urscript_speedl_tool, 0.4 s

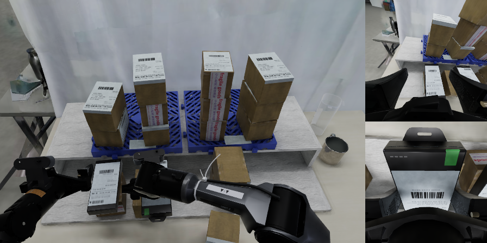R -76 666 393, -4 91 42, -100 0 -10, 76. L -288 567 387, 9 48 87, 99 -14 -2, 98. Camera 828, 0 71 71, 100 0 0

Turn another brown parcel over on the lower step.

speedl(in_tool([-0.008, -0.090, -0.076, -0.18, 0.03, -0.13]), a=5) # right
rq_move(102) # right
speedl(in_tool([-0.020, 0.023, 0.028, -0.09, 0.07, -0.04]), a=5) # left
rq_move(0) # left
